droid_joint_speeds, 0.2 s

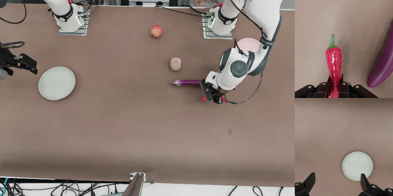R joints 14 6 -6 -86 2 93 4, 587 -430 442, 0 3 -100, 6 -100 -3, 89. L joints -14 21 1 -128 2 149 59, 533 399 57, 0 0 -100, -97 -25 0, 16. Camera 875 33 1034, -32 -1 -95, -2 100 0

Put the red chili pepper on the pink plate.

[0.00, 0.00, 0.00, 0.00, 0.00, 0.00, 0.00, 0.00, 0.00, 0.00, 0.00, 0.00, 0.00, 0.00, 0.00, 1.00]
